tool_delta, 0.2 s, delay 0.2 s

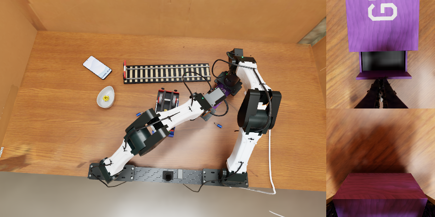R 326 873 392, 4 100 0, 72 -3 -69, 70. L 204 860 272, 26 94 23, 70 -2 -71, 0. Camera 901, 1 95 31, 100 -1 0

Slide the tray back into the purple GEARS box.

R501495500501500507489 L511489516500497504500
